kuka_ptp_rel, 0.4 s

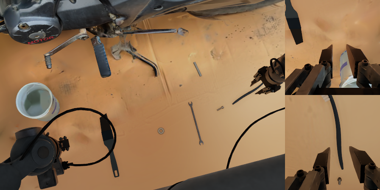R joints -65 55 25 75 131 -22 74, 315 -395 53, -4 17 -98, -96 -27 -1, 31. L joints 24 -14 59 -119 69 -21 48, 270 299 173, 17 0 -99, 0 100 0, 21. Camera 122 70 1226, 22 -5 -97, -24 -97 0

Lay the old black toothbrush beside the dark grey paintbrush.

R: PTP_REL {A1 0.42, A2 0.29, A3 -0.39, A4 -1.12, A5 -0.56, A6 -0.31, A7 -0.67}
R: GRIP(30.2)
